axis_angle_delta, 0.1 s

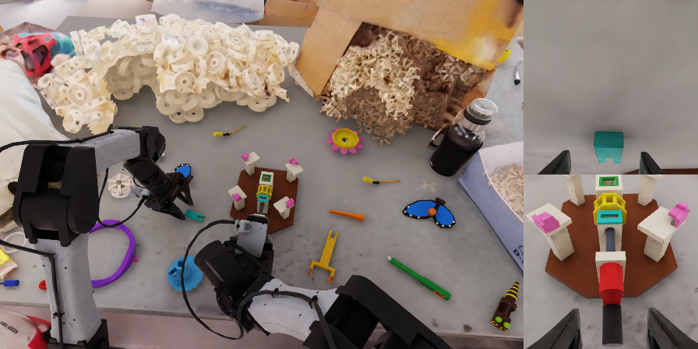R 282 -39 83, 88 -4 -48, -5 -100 0, 43. L 368 158 27, -12 -48 -87, 97 -23 -1, 43. Camera -48 -95 761, 60 7 -80, 12 -99 0

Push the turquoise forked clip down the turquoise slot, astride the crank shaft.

right position: 0.0 0.0 0.0; rotation: 0.26 0.39 0.89 0.1; gripper: 4.4
left position: 0.2 -0.4 -0.8; rotation: -0.58 -0.68 -0.45 0.9; gripper: 4.2
